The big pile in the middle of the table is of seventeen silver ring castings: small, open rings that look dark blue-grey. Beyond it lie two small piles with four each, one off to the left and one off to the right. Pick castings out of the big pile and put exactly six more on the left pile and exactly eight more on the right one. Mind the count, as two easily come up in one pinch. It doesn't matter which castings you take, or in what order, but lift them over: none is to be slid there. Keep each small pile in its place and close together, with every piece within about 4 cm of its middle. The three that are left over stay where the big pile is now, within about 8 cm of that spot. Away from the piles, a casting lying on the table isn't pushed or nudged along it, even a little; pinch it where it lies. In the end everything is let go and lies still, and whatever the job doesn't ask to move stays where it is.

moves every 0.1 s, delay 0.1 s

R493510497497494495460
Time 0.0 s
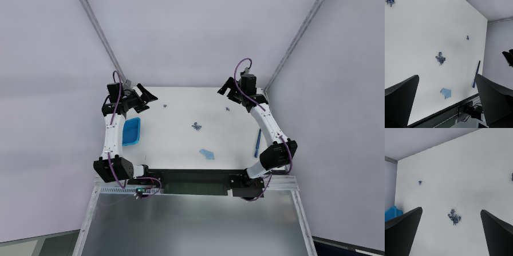C561 R548668402474551582586550495092 L445661384545550574567426509092

R485521495493489490460
R471542491489482483460
R458557487487476479474
R450562483486471476479
R451561483487469474489
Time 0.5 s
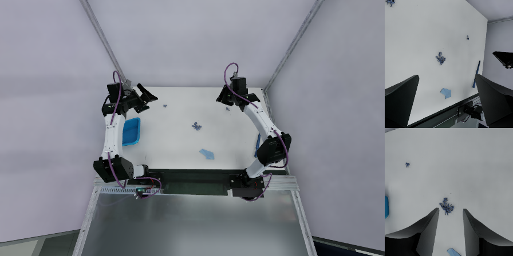C561 R538686397470568567593536505029 L445661384545550574567426509092

R454559484487469473500
R455558485487468473500
R457559485488469473500
R458560484487470473500
R464555484488472475500
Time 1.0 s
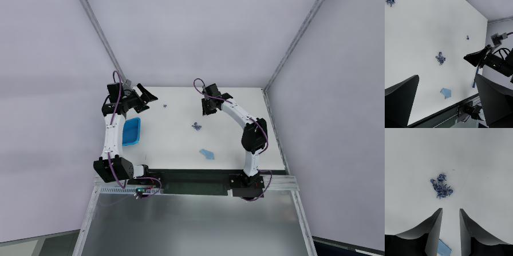C561 R517713391472588538592513537029 L445661384545550574567426509092

R470548485489474476500
R483531488492480482500
R492517492495486486500
R501502495498492491500
R504494499500495495500
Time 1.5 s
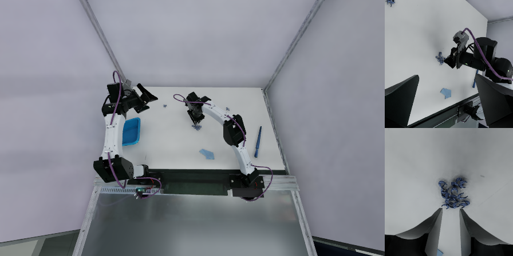C561 R508729387483596521583502556029 L445661384545550574567426509092

R504492501501497497500
R503493501501497498500
R502493502501498498500
R502493502
R501493502
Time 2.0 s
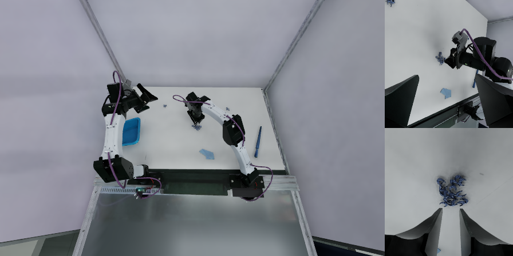C561 R509728387485597521582501558029 L445661384545550574567426509092

R501497501
hold
R501502499
R500502499
R499502500
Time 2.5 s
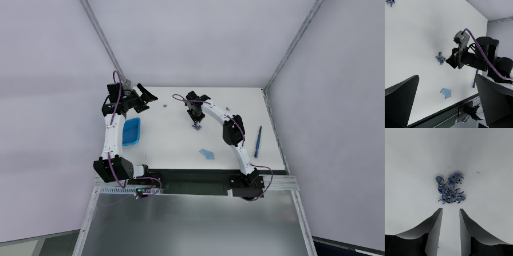C561 R509727387486597521581499559029 L445661384545550574567426509092

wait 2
R500503495499515501504
R501504490497530502500
R502507483495547503500
R503508477493559504500
R502503480495557504500
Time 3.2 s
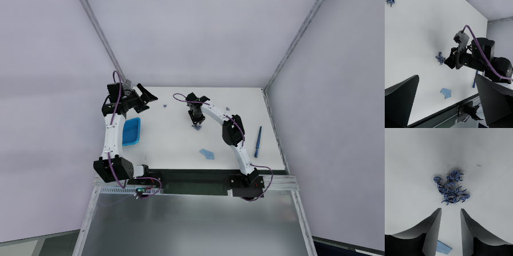C561 R510732382494598518595500532032 L445661384545550574567426509092

R500493487498552505500
R499483496502536505500
R499480498503523504500
R501481498503513503500
R502484498503508502500
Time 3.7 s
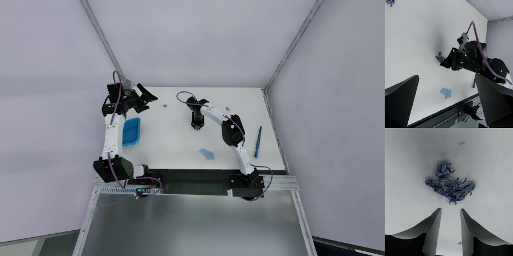C561 R509734380499599517600503491032 L445661384545550574567426509092

R503485497502505501500
R504485497503504501500
R503486498503503501500
R502489499
R499495501
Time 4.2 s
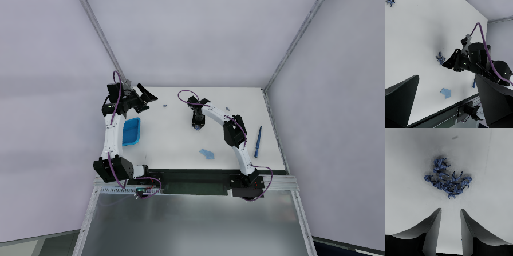C561 R510729379499598519599504487032 L445661384545550574567426509092

R499503500
R499506500
R500506500
R500505500
R500505500
R500505500
R500505500
R500505500
R500505500
R501505500
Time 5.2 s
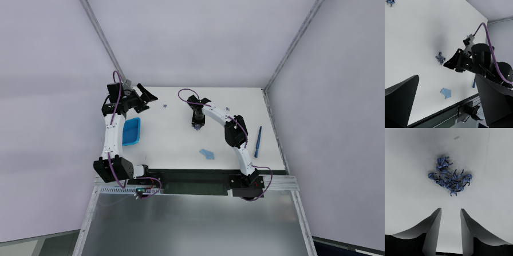C561 R509729379498598520599505486032 L445661384545550574567426509092

R501505500
R501505499
R501504499
R501503499
hold
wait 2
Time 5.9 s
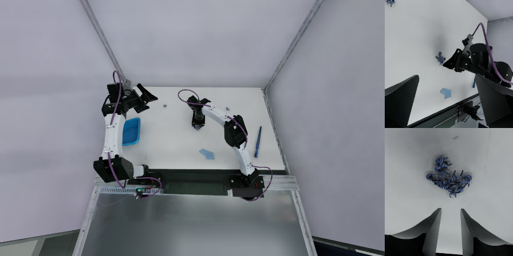C561 R509730379499598519599504486032 L445661384545550574567426509092

hold
R499504501499500500500
R497510502498499499500
R497515501497499498500
R497516501497499498500
R497510502498499499500
R496504503
R495500504500500501500
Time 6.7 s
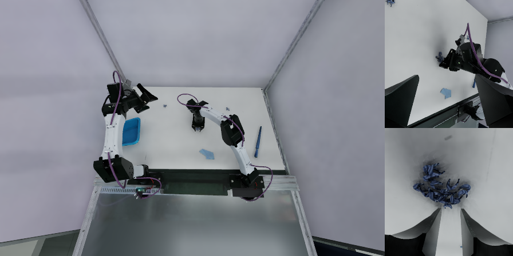C561 R511739377504599513599498487032 L445661384545550574567426509092

R495500504
R496502503500500500500
R496503503
R496504503
R497506502499500500500
R497507502
R497508502
R497509501
R497510501498500499500
R498512501
R498512501
R498512501
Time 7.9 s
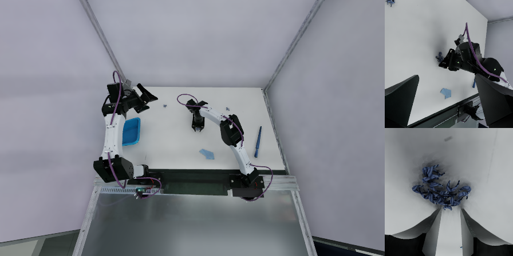C561 R510739378504599513599498487032 L445661384545550574567426509092

R498512501
R498512501
R498512501
R498513501
R498513501
R498512501
R498512501
R498512501498500499468
R498512501498500499468
R499513500498500499479
R499512500498500499491
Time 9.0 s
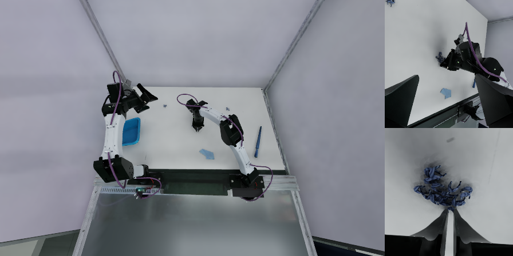C561 R510739378504599513599498487011 L445661384545550574567426509092

R499512500498500499491
R499512500498500499491
R499512500
R499512500
R499512500
R499512500
R499512500
R499512500
R499512500
R499512500
R498507501499500500491
R498502502500500501491
R496492504502500502491
R495482506504500504491
R494472507506500505491 L508508502500500500460
R493461509509500507491 L517516504500500500460
R505450516511500506491 L533532508500500500460
